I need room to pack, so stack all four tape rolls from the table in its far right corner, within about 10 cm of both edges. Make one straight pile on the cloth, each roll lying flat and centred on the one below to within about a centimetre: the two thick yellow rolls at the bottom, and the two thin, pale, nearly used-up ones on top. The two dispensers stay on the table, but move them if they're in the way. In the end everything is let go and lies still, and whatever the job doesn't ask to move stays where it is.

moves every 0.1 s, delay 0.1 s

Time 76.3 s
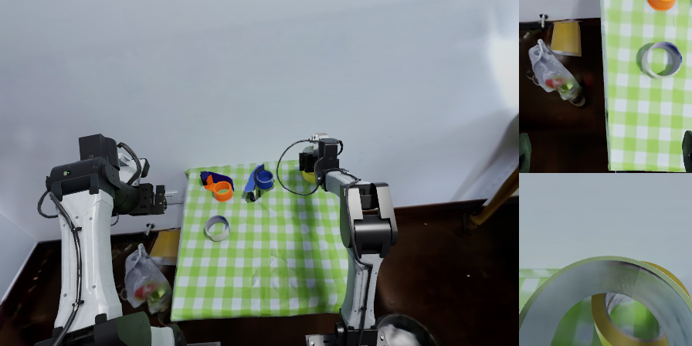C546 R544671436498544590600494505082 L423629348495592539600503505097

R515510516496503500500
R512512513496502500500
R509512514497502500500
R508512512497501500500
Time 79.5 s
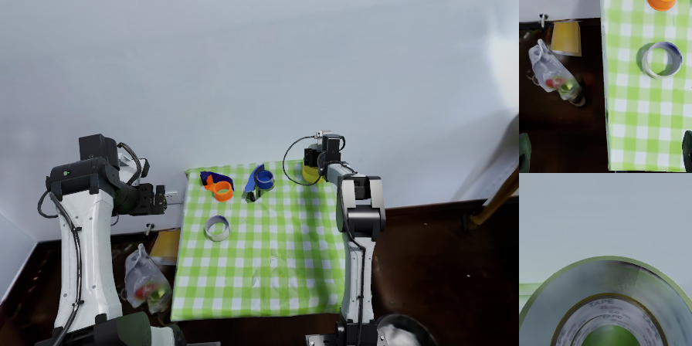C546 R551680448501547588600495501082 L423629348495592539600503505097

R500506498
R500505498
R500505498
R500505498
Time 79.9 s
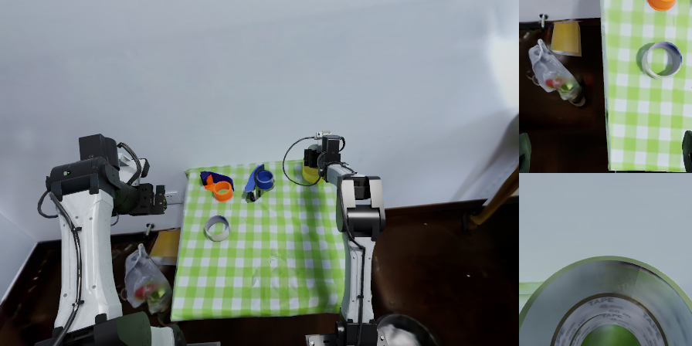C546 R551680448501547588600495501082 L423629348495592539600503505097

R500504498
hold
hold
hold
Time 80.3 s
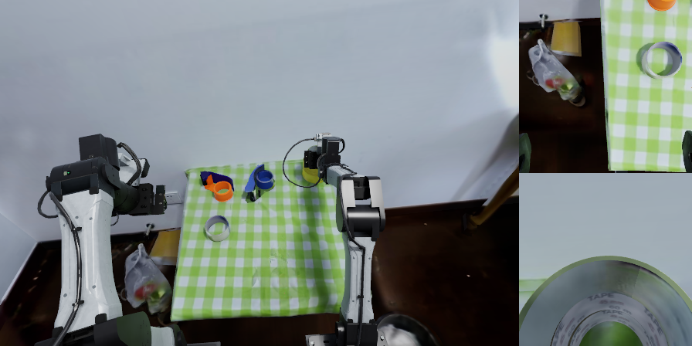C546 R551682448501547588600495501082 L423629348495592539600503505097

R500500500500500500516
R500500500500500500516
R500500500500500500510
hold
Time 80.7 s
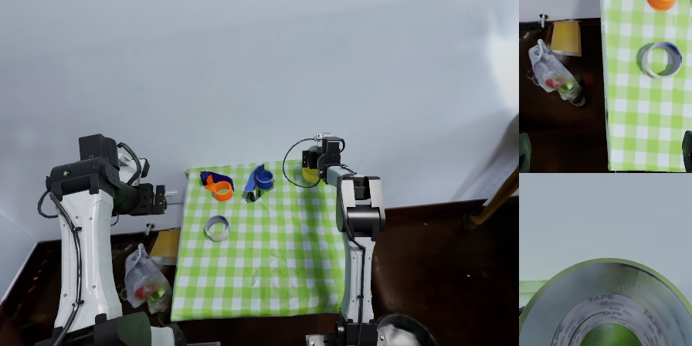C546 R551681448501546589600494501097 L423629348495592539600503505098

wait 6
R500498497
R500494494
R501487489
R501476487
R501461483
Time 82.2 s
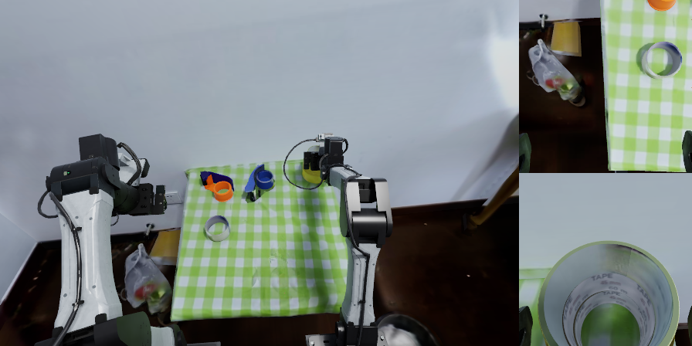C546 R552676440502548588600494501097 L423629348495592539600503505098

R479470468501496500500
R478482473500495500500
R470488473501494500500
R465488473502493500500
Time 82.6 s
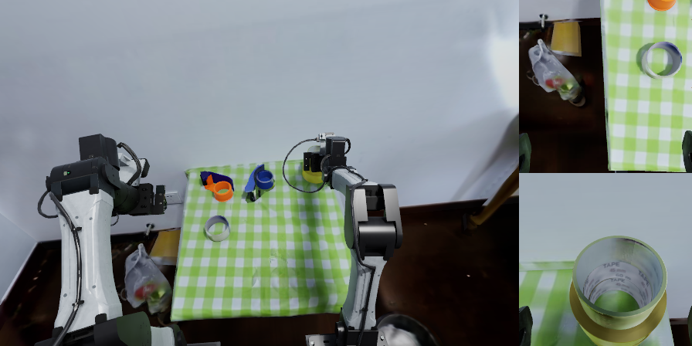C546 R549671431500549587600494503097 L423629348495592539600503505098

R463486470503493500500
R462480473506493500500
R463478474507494501500
R464479475508494501500
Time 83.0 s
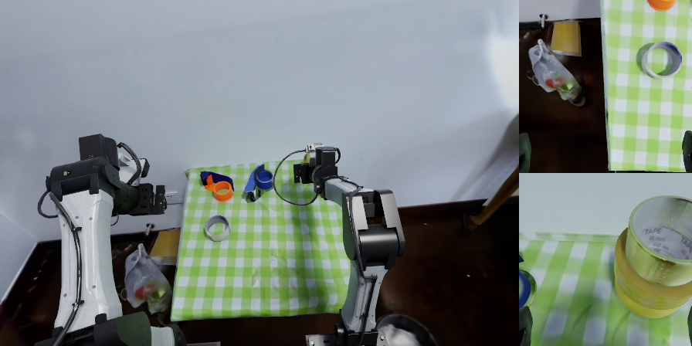C546 R537675421493552585599495512097 L423629348495592539600503505098

R465482475507495501500
R465483475507495501500
R466484476507496501500
R466484476507496502500
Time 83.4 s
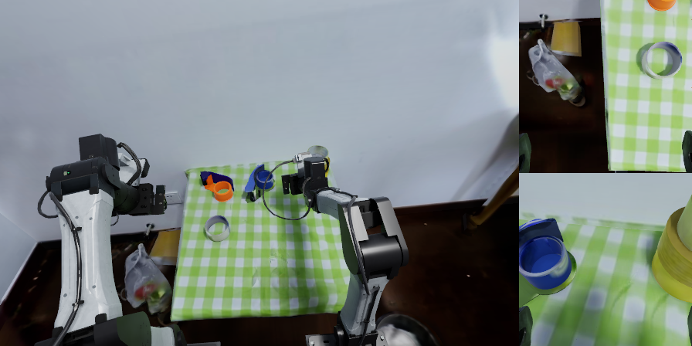C546 R525677411485552584598494521097 L423629348495592539600503505098

R466484476506496502500
R467485477506496502500
R467485477506497503500
R467487476506497503500
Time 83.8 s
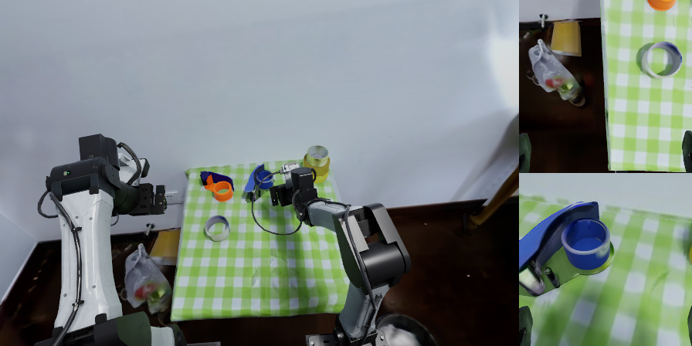C546 R514679402479551583596493528097 L423629348495592539600503505098

R467488476506497503500
R467488477506497503500
R467488478506498503500
R468488478506498504500
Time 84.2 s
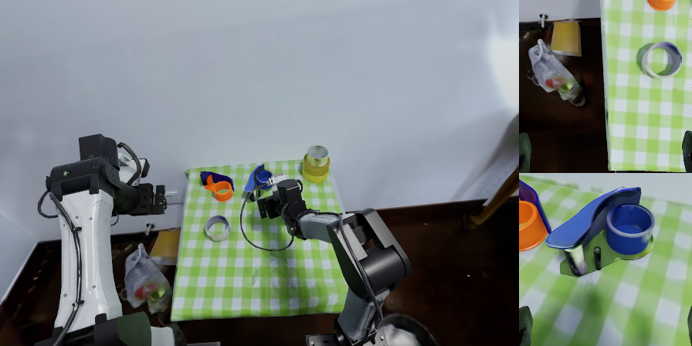C546 R502682392473551582593493535097 L423629348495592539600503505098

R467489478505498504500
R468489478505498504500
R468489479505498504500
R468491478505498504500
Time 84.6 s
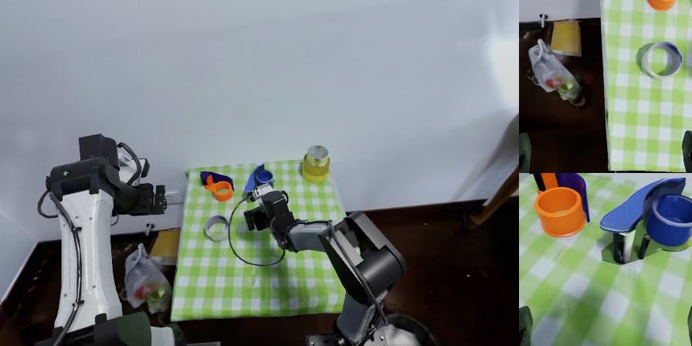C546 R491684383467551580591493542097 L423629348495592539600503505098

R467493478504498504500
R467495479504498504500
R467499479503498503500
R468505479502498503500
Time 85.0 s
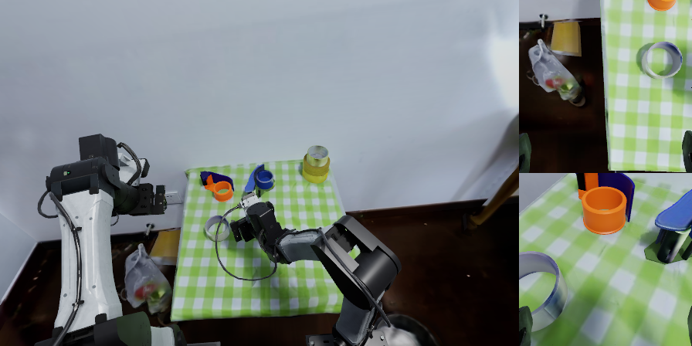C546 R479685375461548578587493548097 L423629348495592539600503505098

R470507481501499502500
R480503488
R483500492502502503500
R484497495502502503500
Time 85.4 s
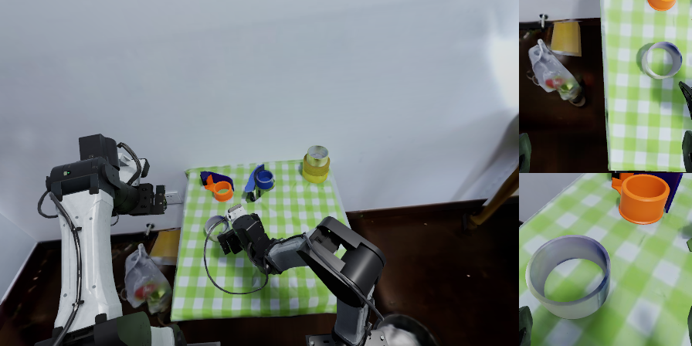C546 R470689367457549576585493553097 L423629348495592539600503505098

R482497494502502503500
R482496495502502503500
R484492498503502504500
R488489503503503505500
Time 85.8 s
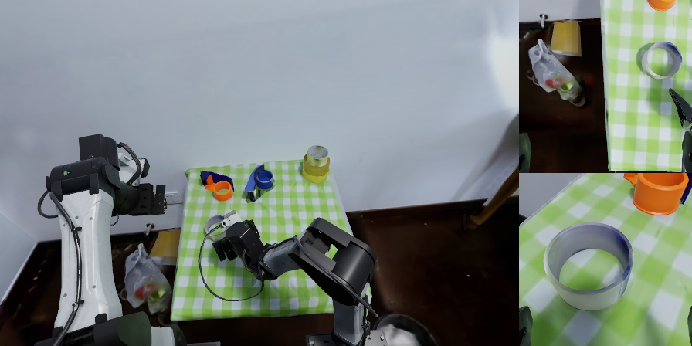C546 R467692364457550575584492554097 L423629348495592539600503505098

R489488505503503505500
R488489505503503505500
R486490504503502504500
R485491503503502504500
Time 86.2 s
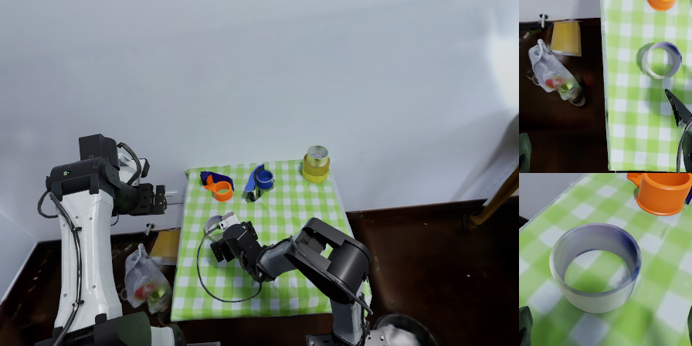C546 R465693363457549575584492553097 L423629348495592539600503505098

R486491503502502504500
R488490503502503504500
R491488504502503504500
R493488504502503504500
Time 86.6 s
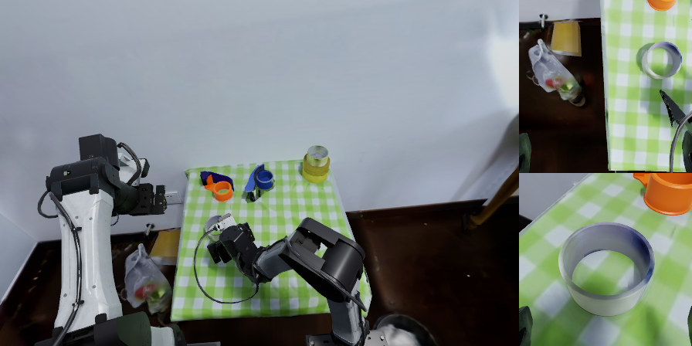C546 R462694363457549575584492554097 L423629348495592539600503505098

R494489504502502503500
R494489504502502503500
R494489504502502503500
R495491503502502503500
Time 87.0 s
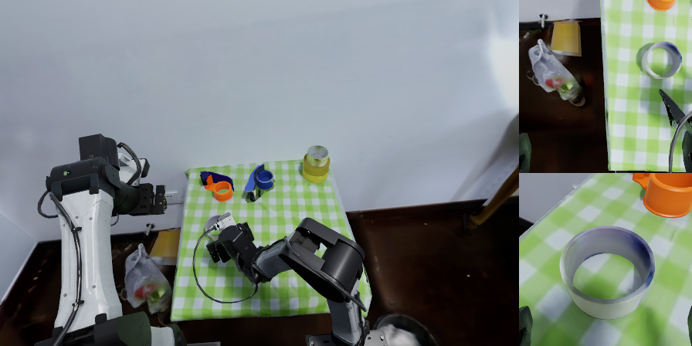C546 R462693363457548576585493553097 L423629348495592539600503505098

R497494502
R499498501
hold
hold
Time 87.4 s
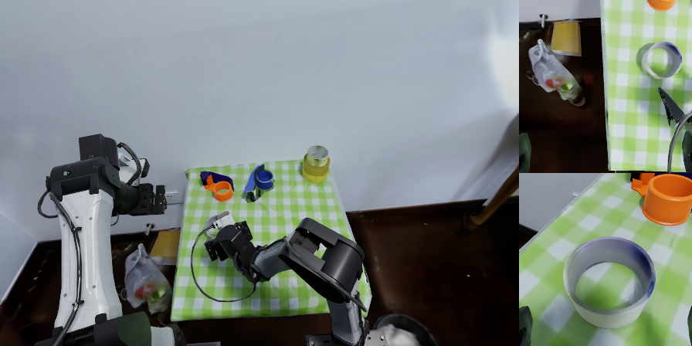C546 R461691364457547577586494551097 L423629348495592539600503505098

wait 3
R496507509
R493514518
R490519524
R490519524
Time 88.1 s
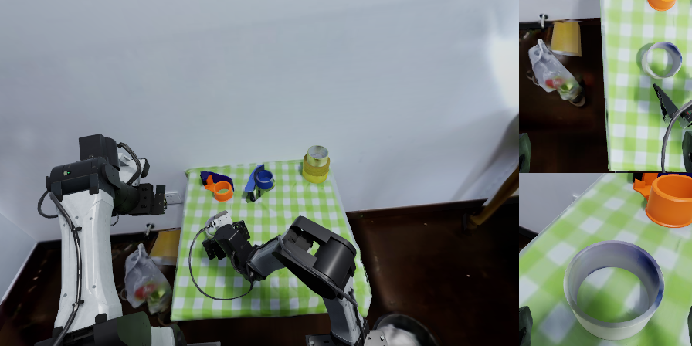C546 R458694367457546578586494551097 L423629348495592539600503505098

R492513519
R492510515
R493508512
R494508511
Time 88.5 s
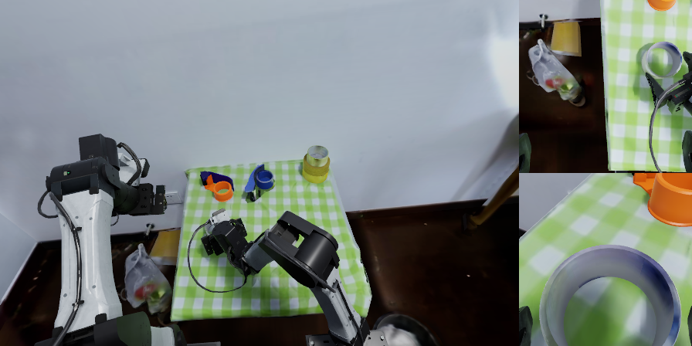C546 R455699373458547578586495550097 L423629348495592539600503505098

R496508510
R498506507
R498505507
R498506507
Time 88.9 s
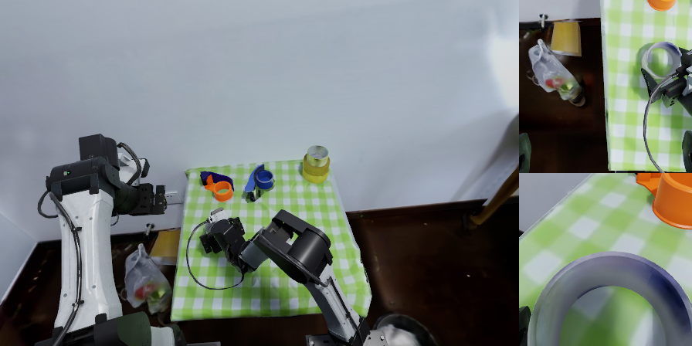C546 R453701375457546578586495550097 L423629348495592539600503505098

R498506508
R499508508
R500506505
R501504503
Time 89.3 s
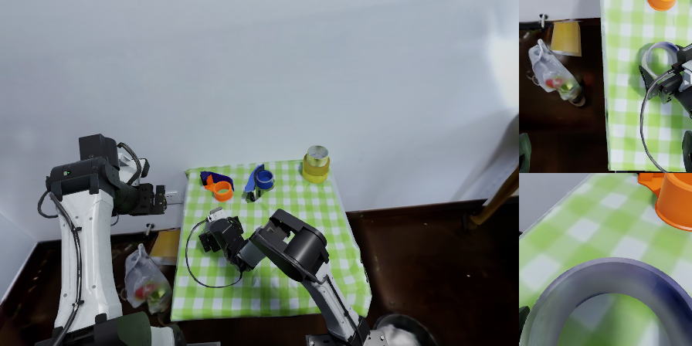C546 R452703377457546578586495550097 L423629348495592539600503505098

R502502502
R502502502
R502502502
R502502502500499499495
R502502502500499499495
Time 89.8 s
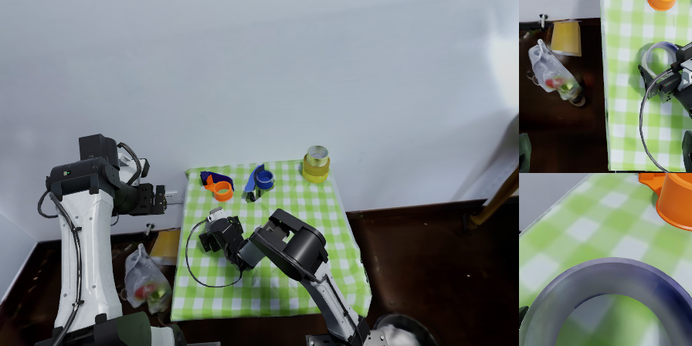C546 R452703378457546578586495551097 L423629348495592539600503505098

R501502500500499499494
R500502500500499499494
R500501499500500499494
R500501499500500500494
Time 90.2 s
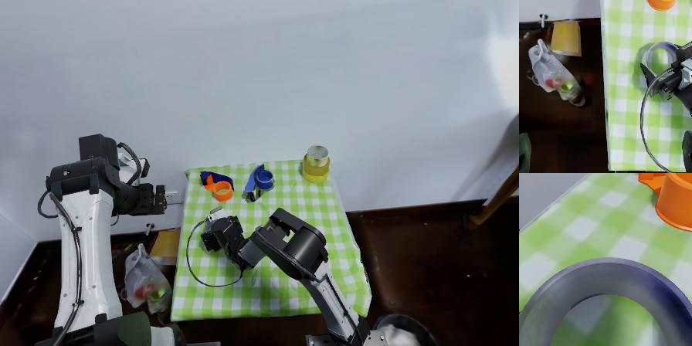C546 R452704378457546577586494552088 L423629348495592539600503505098

R500500500500500500494
R500500500500500500494
R500501500500500500494
R500501499500500500495
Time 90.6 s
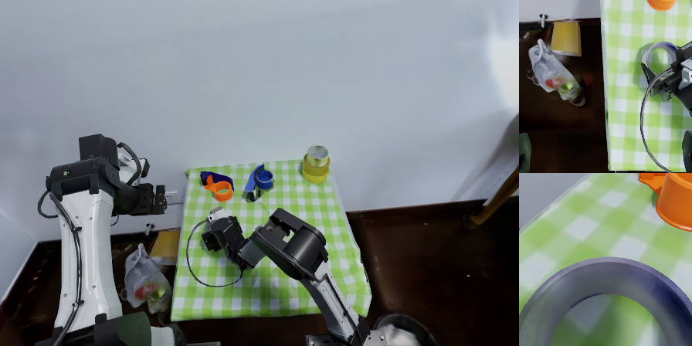C546 R452704378457546577585494552083 L423629348495592539600503505098

R500500500500500500495
R500500500500500500507
R500500500
R500500500
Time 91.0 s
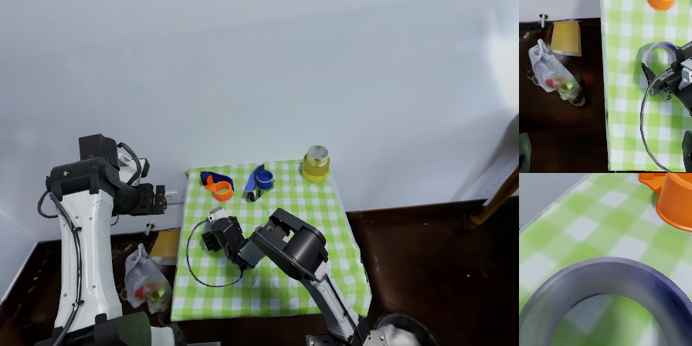C546 R452704378457546577585494552083 L423629348495592539600503505098

hold
R500496499
R501491499
R501483500
R501475500
R500466499
R500457500
R508451508501503502500
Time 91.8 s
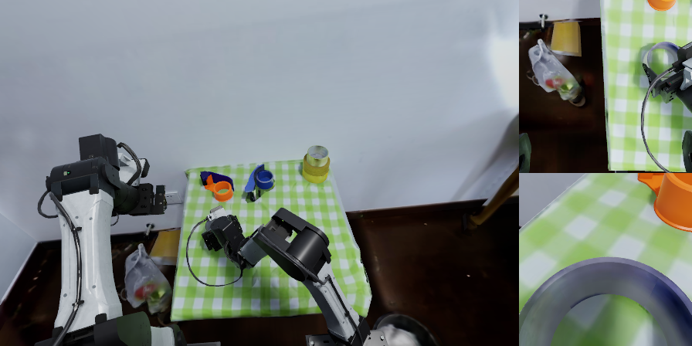C546 R453701377457548577585493552083 L423629348495592539600503505098

R518450515501505502500
R529456521501506501500
R535462523500506500500
R534467521500505500500
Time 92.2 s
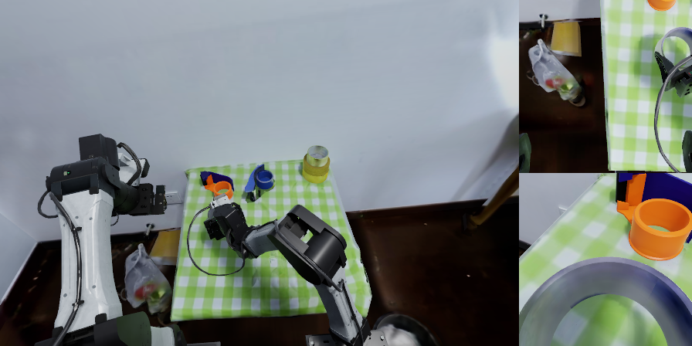C546 R458690383461547579588494547083 L423629348495592539600503505098

R533470520500505500500
R532470519501504501500
R531469520501504501500
R532467521501504501500
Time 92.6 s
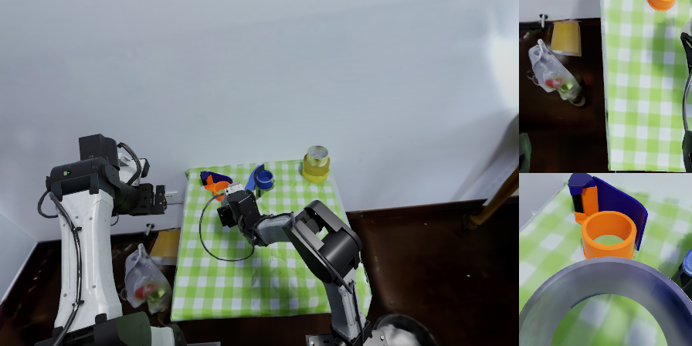C546 R470686391467548581591494541083 L423629348495592539600503505098

R532466521502504501500
R531466521502504501500
R532468521502504501500
R532469521502504501500
